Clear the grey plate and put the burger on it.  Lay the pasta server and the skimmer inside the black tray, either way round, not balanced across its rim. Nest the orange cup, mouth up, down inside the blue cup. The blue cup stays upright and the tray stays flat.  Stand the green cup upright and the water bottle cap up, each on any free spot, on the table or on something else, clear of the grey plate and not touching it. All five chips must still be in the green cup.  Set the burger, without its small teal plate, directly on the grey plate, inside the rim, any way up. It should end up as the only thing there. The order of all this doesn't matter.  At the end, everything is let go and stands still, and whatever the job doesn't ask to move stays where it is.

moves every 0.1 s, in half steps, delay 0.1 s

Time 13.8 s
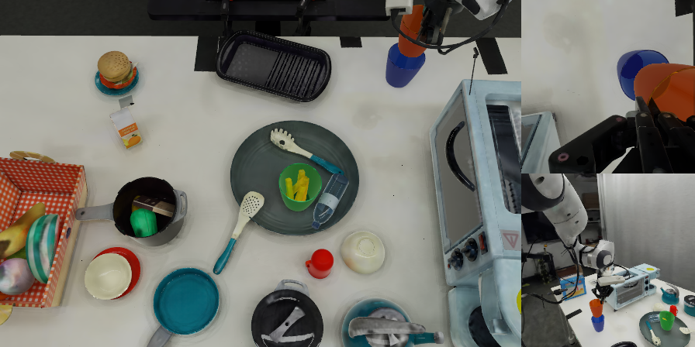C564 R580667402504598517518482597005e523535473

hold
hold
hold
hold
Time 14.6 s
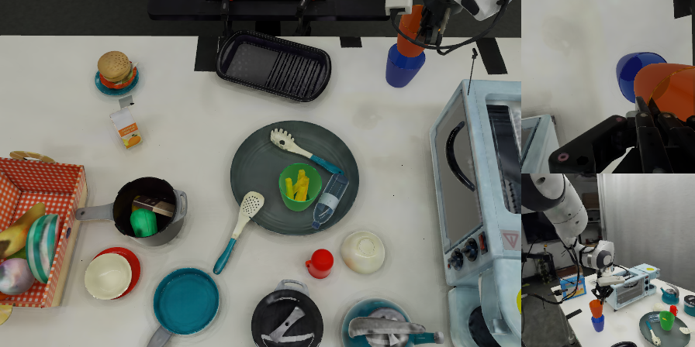C564 R579668402502598517518483597005e523536471

R505594497497500499495
R506600501
R507596500
R507570495
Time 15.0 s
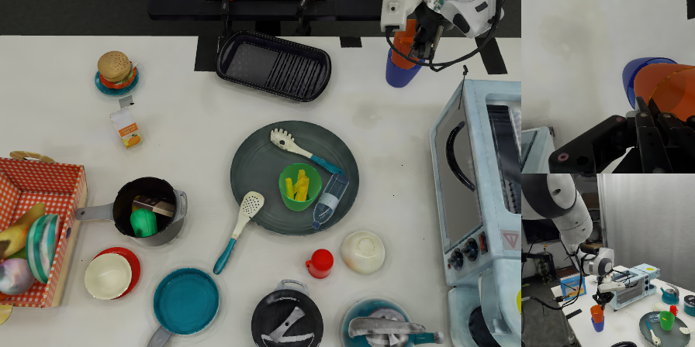C564 R579681403502598518518482597005e525539465

R506548491
R504524488493500497495
R504510488493500497495
R503502493496500498495
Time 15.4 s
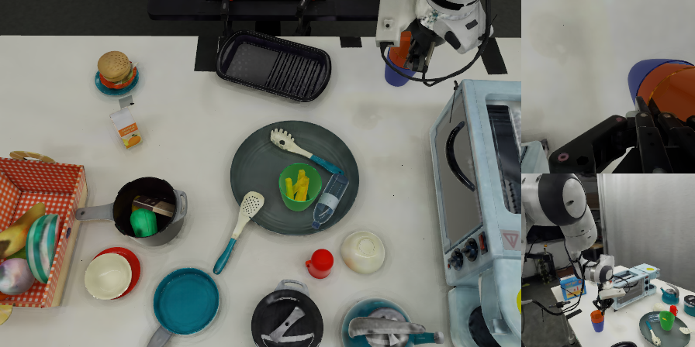C564 R580686403502598518518482597005e526542461

R502500499501500497495
R502500499501500497525
R502500499501500497525
R502500499501500497523
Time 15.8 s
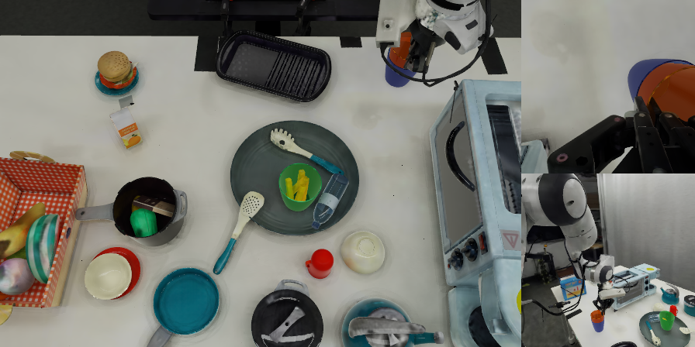C564 R580686403502598518518482597016e526542461

R503500501501500497514
R503500501501500497505
hold
hold
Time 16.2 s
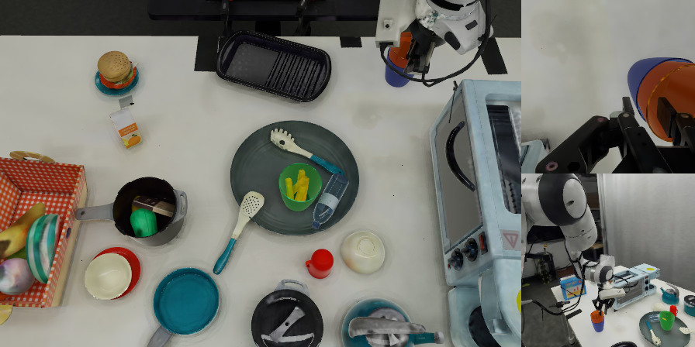C564 R580686403503598518519482596030e526542461

hold
hold
hold
hold
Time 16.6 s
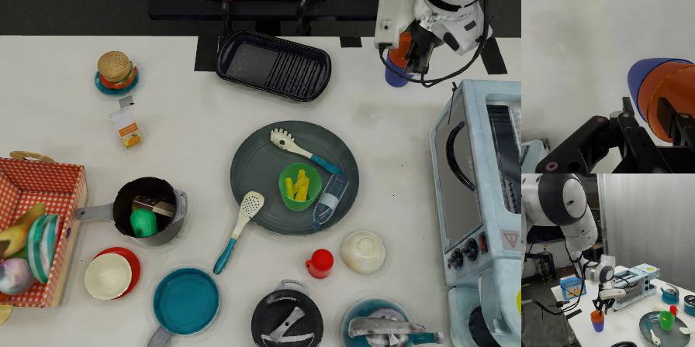C564 R580686403503598518518481597030e526542461

hold
hold
hold
hold
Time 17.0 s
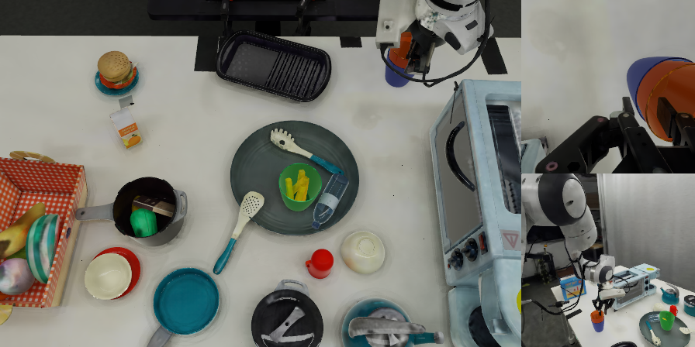C564 R580686403504598518518482597030e526541462

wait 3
R496486508503500501500
R495472513506500501500
R477438491502490499500
R460404467496480498500
R418404430490464500500
R379416406487450502500
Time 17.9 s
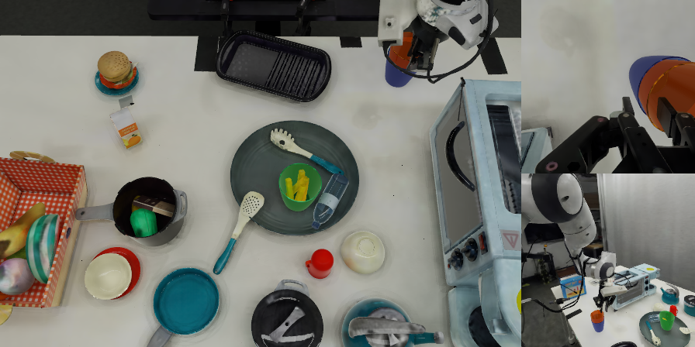C564 R578678398504599516509484598030e524539464

R360446385481444501500
R359472373477442499500
R363488376480442499505
R370496378480440499505
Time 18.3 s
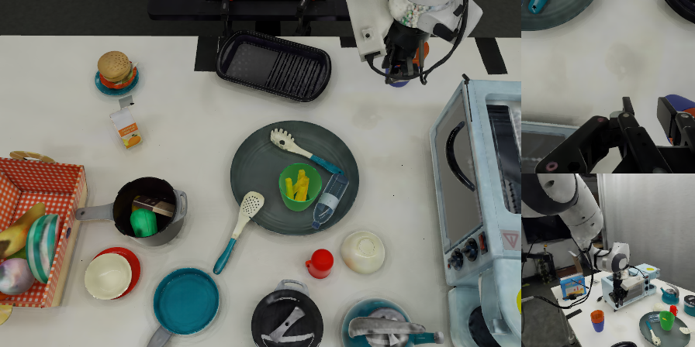C564 R558670380503600506482495598031e518537466

R375502382483440500505
R377506381484440499500
R380510379484442499500
R382510378484442499500
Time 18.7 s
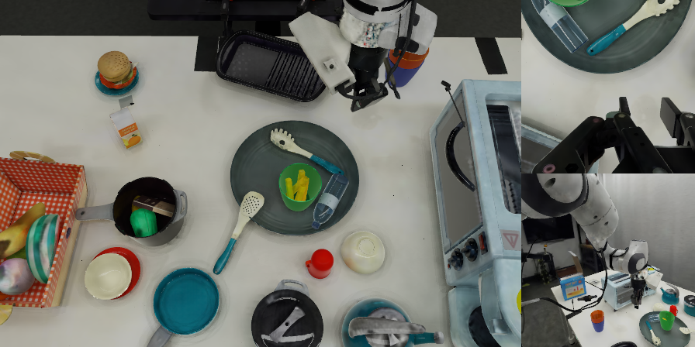C564 R539668363505600497454505589036e512539462

R387516379485444496500
R391518381487448495500
R409526395489454495500
R428532409491462494500
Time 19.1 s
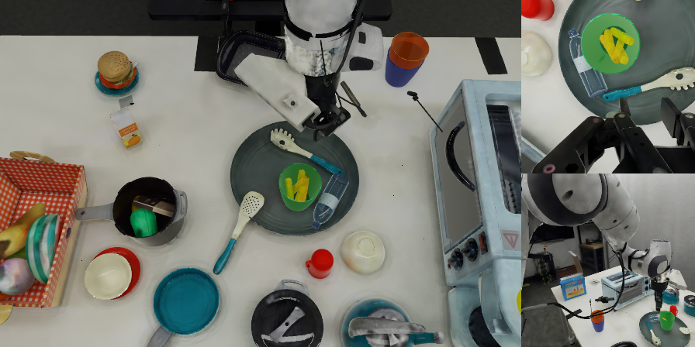C564 R520669348507599491432511573036e506544455

R456536433494472495500
R477538453495480496500
R495534479501490497500
R504528499505496497500
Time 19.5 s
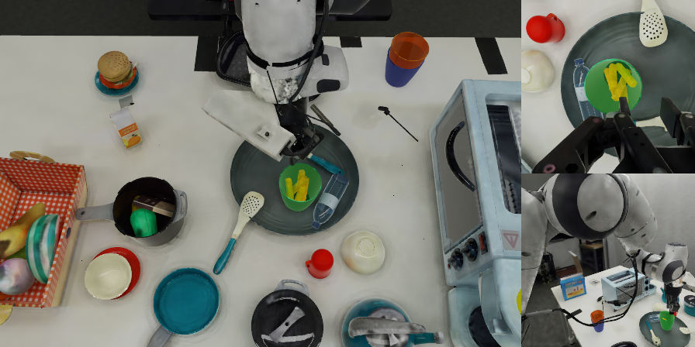C564 R514673341509599489424514564036e502548450

R506518505505500497500
R502512503
R501508502
R500506500
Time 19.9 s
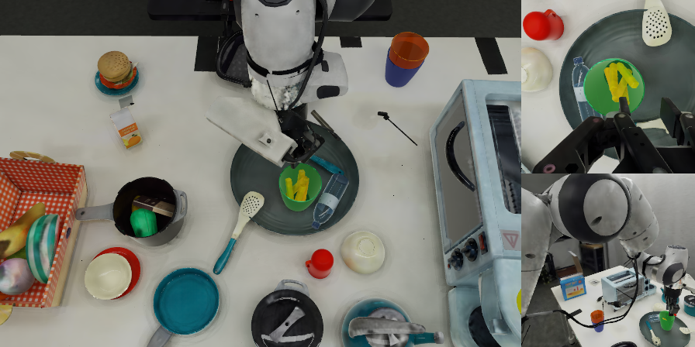C564 R515675341509599490424513564036e502550449

R501506502
R501506502
R498506501
R498506501
R497504499
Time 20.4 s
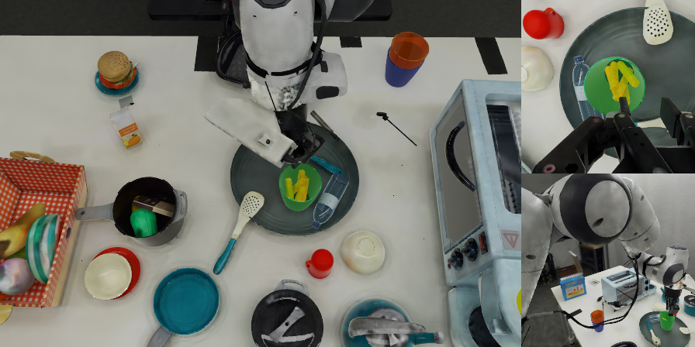C564 R515675341511599491425514564036e501550449

hold
hold
hold
hold
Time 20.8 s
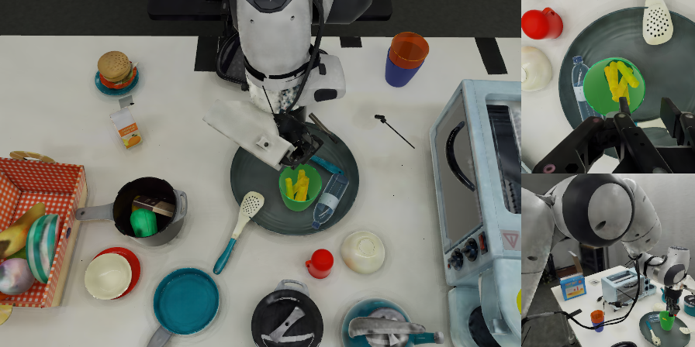C564 R515676341511599491425514564036e500550448

hold
hold
R499510498498500501500
R498522494497500502500
R497546492
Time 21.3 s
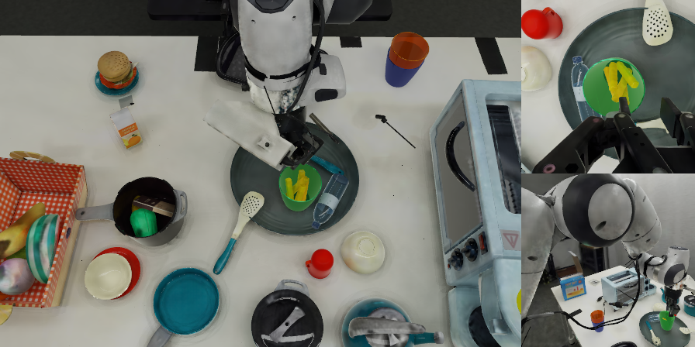C564 R514676341510599492424513564036e500551447

R498566487495502503500
R499572484494502502500
R498570482494502502500
R498552482494502502500
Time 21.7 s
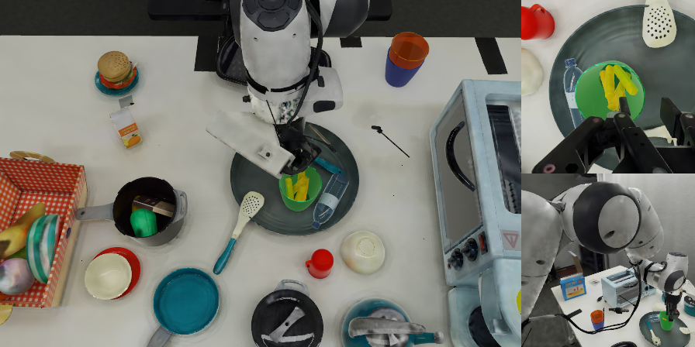C564 R514685341510599492424513563036e499554445

R499536484494502502500
R500518486494502502500
R501506487495502503500
R502506499498502501500
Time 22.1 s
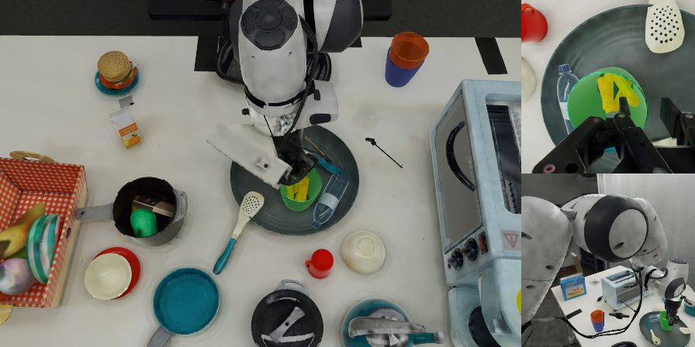C564 R514690340510599491424514563036e499557442

R503508508500502500500
R504508509501502502463
R503508508500502500463
R503504508500502500467
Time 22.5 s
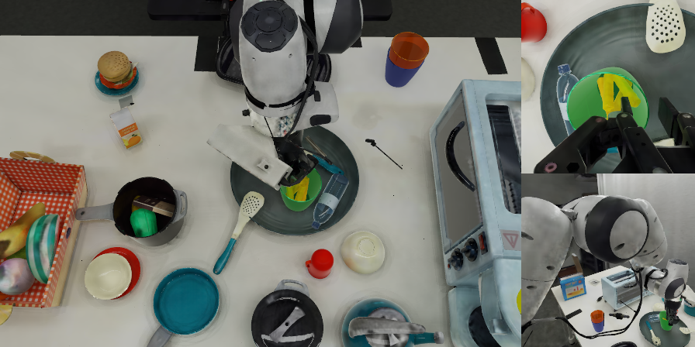C564 R514690341511599492424513563023e498558442

R502502506500502500477
R502502506500502500486
R502502506500502500495
R502502506
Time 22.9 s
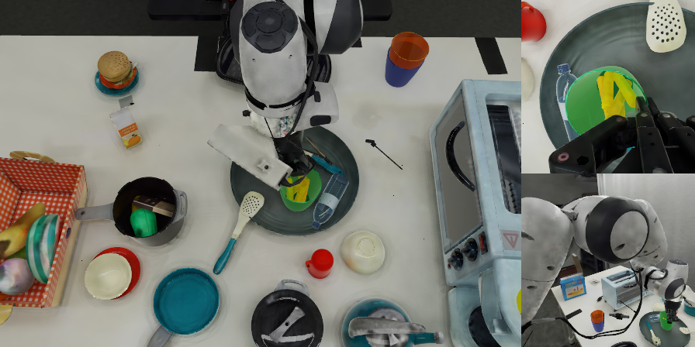C564 R514690341511599492424513563004e499558442

R502502506
R502502506
R502502506
R502502506
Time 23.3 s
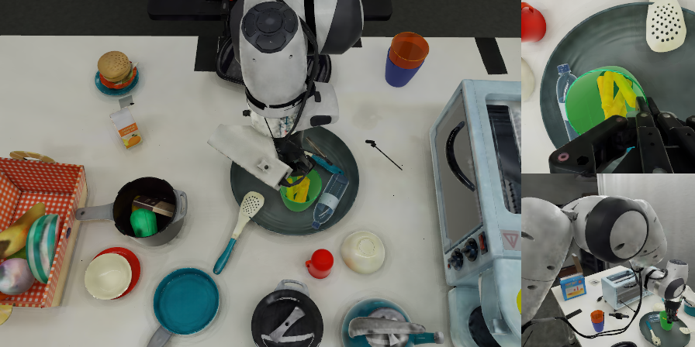C564 R515690341511599492424513564004e499558442

R502502506
R502490518503500501496
R505480528506502498496
R505448528506500498496
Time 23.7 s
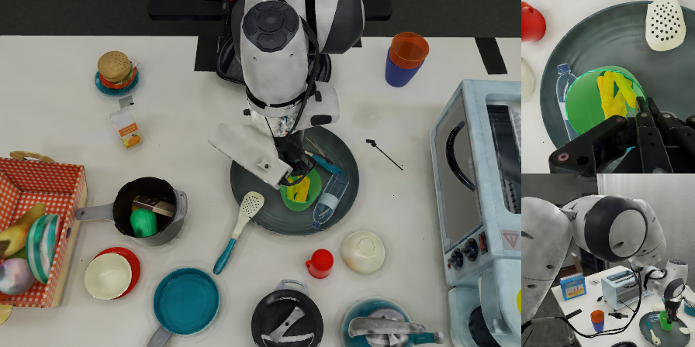C564 R515690342511599492425513565004e500557443

R504414527
R502404518
R501406512
R496426501497498499496
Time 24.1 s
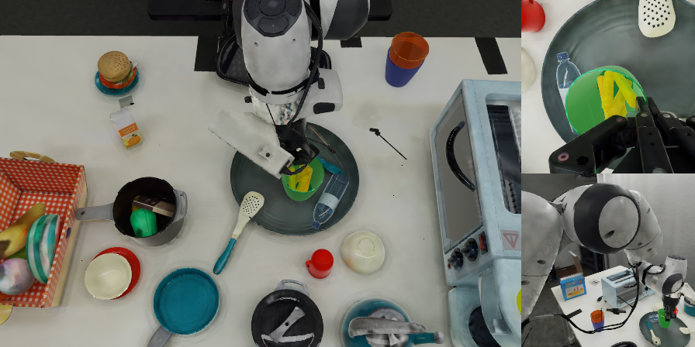C564 R516682344511599494425512565004e500553446

R492448488496498501496
R492468488
R493478493
R493482493
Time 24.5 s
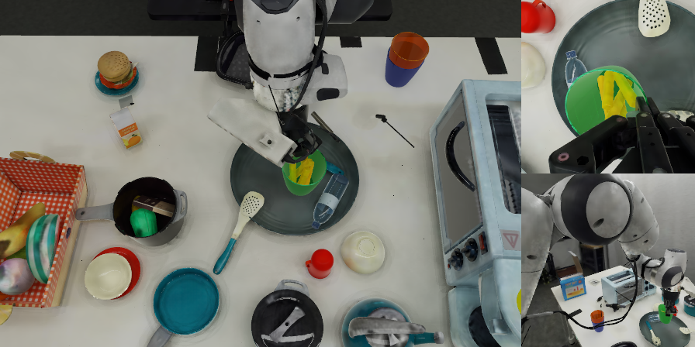C564 R515678344510599492425513565004e501550449

R493482493
R493482493
R493482493
R495482493
R497484495
R499490496
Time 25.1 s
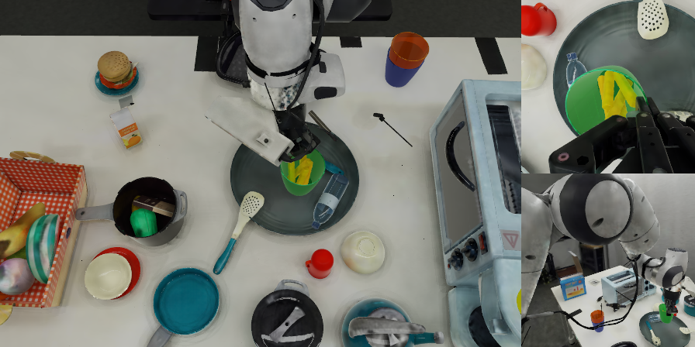C564 R515676343511599491426514566004e500550449

R499496498
hold
hold
R499504498
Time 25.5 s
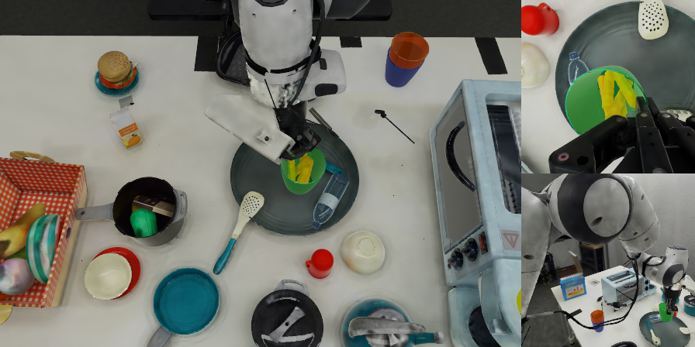C564 R515675343510599492425513565004e500549450

R501504497
R501502497
R501502497
R501502497
R501504497
R501504497
R515504504497502499496
R532502512
R568502536494504499496
R601502559494504499496
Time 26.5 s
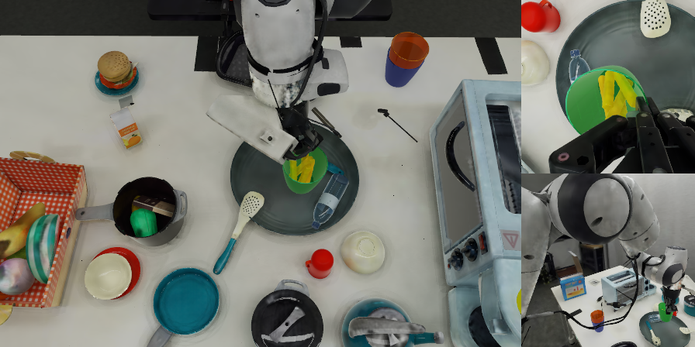C564 R518676344511599492424514564004e501549450

R628498584493506500496
R640490601492504503496
R639484611491504504496
R634482614491502504496
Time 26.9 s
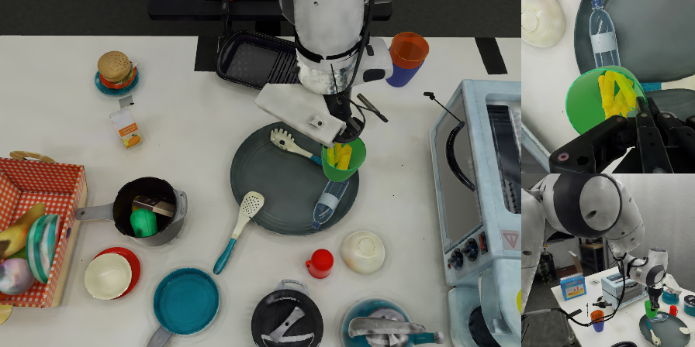C564 R539677354512599491423515562004e507546453

R615502608491504504496
R599522597492506503496
R569548576494508502496
R546568556493508500496
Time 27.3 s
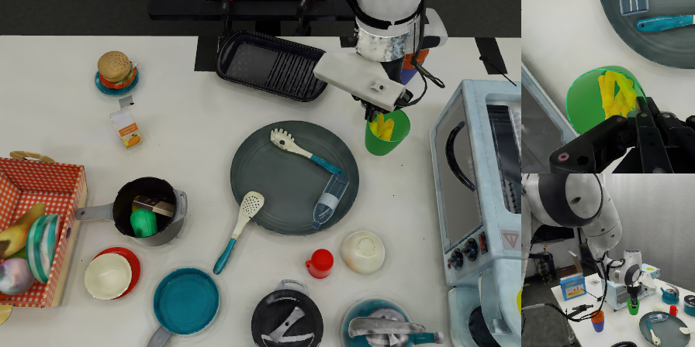C564 R558680368511599490422515561004e513543456

R523564523493508500496
R513560498492508498496
R508546487493508497496
R505536487493508497496
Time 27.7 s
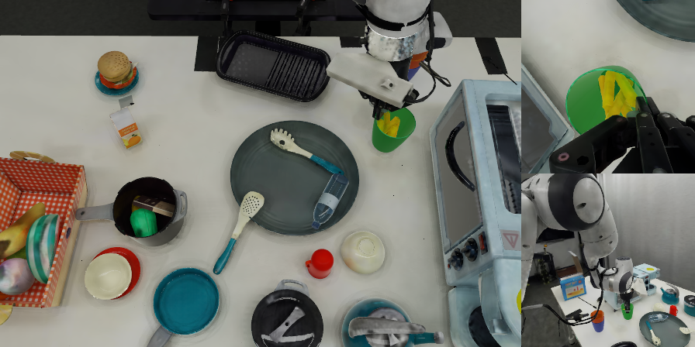C564 R560688372511599488422516561004e516545454

R506520488493508497496
R506510488494506499496
R504508499497506499496
R500510507500506500496
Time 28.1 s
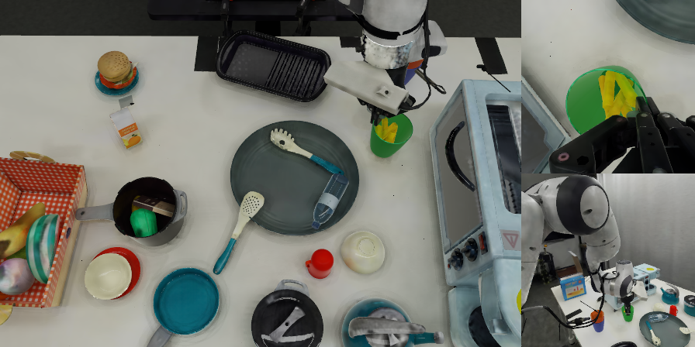C564 R561691371511599488423517561004e516547452

R498510508500508500526
R498508508500508500526
R499506506500508500524
R499504506500506500515
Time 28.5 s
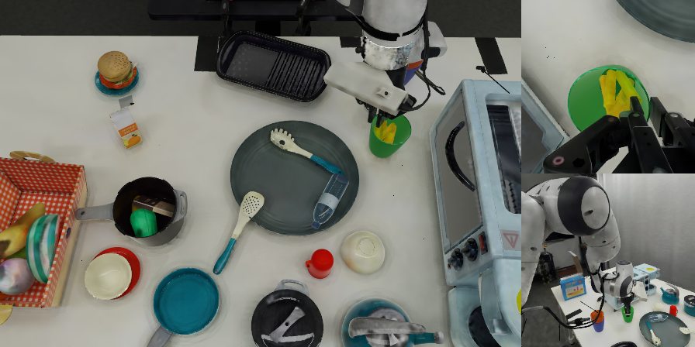C564 R561692372511599488423516562024e516547451

R499504506500506500506
R499504506500506500500
R499504506
R499502506
